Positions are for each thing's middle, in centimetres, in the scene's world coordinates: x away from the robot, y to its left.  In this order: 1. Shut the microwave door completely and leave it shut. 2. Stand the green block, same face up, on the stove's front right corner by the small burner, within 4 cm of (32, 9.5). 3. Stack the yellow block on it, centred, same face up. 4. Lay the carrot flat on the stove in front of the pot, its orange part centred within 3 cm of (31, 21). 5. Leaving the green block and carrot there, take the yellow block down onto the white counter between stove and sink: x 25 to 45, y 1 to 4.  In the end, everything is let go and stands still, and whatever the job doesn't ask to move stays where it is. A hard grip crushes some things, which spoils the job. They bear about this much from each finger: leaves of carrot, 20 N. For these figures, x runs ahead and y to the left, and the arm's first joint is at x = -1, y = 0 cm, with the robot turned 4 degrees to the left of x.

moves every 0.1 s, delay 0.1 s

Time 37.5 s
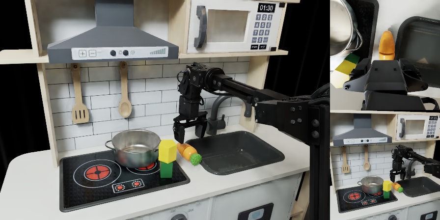C522 R516576386500600500415500447051

R499508503
R499505502
R498505502
R498506503
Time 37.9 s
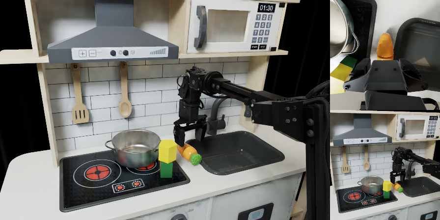C522 R516579387501600499416500446051

R498506503
R498503502
R498502500
R498501500
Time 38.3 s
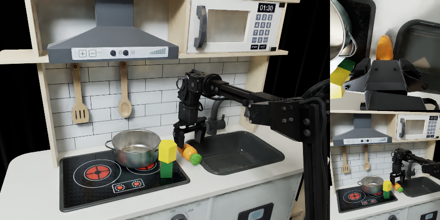C522 R516580388501600499416500446051

R498499500
R498500500
R498500500
R498500499
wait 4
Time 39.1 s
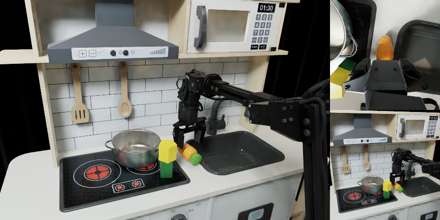C522 R516580388500600498416499446051

R499506500501499500500
R498513499
R500517498
R499518498500499499500
R499516497
